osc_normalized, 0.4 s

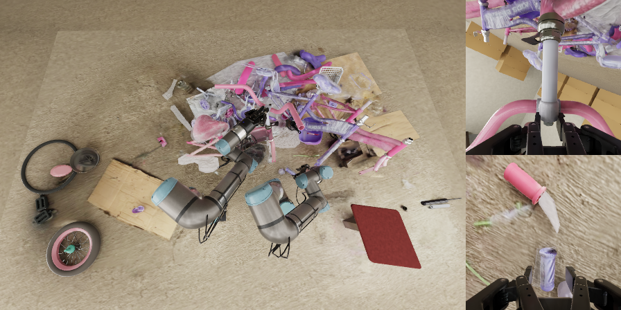R 251 -374 66, 13 15 -98, -77 64 0, 54. L 533 -81 481, 68 -73 -1, 65 61 -44, 27. Camera 94 113 1248, 25 -3 -97, -3 -100 2

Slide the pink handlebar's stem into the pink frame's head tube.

[0.000, 0.000, 0.000, 0.000, 0.000, 0.000, -0.23, -0.039, -0.045, -0.124, 0.000, 0.000, 0.000, 1.00]
